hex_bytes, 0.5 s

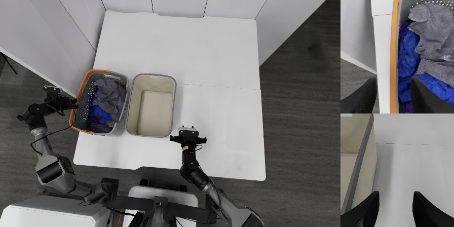R 83 799 130, 6 63 77, 100 0 -8, 37. L -533 835 292, 13 82 55, 98 -2 -20, 38. Camera 1071, 0 97 25, 100 0 0

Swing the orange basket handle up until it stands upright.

8107ED7F18238148039DA7AF7E693C8008008009F5
